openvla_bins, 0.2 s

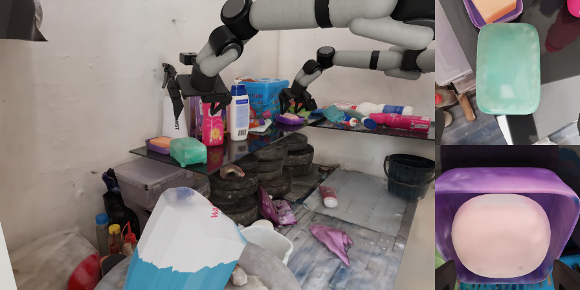R 290 -135 1238, -18 75 63, -91 11 -39, 64. L -54 -78 735, -24 63 74, 91 -13 40, 88. Camera 574, 0 -95 -31

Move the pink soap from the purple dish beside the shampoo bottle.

128 132 129 128 128 128 182 128 128 128 128 128 128 255
